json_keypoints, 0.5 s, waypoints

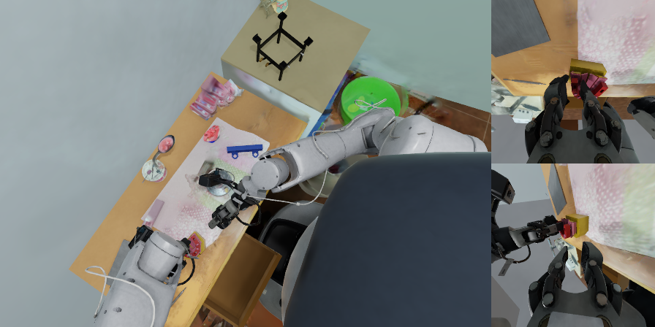R 316 25 182, 38 76 -53, -24 -48 -85, 25. L 365 141 165, 0 4 -100, -11 -99 -4, 20. Camera 228 -7 972, 10 -22 -97, -90 -43 0
{"right": {"points": [271.1, -65.8, 246.5, 321.6, 35.8, 201.5, 311.0, 14.3, 163.5]}, "left": {"points": [364.2, 136.1, 284.6, 362.3, 121.2, 163.9, 366.7, 160.6, 165.5]}}

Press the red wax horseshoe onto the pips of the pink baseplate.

{"right": {"points": [271.1, -66.0, 246.4, 321.8, 35.9, 201.8, 310.8, 13.8, 162.8]}, "left": {"points": [355.8, 119.5, 298.9, 348.0, 89.1, 178.6, 364.4, 152.1, 179.2]}}
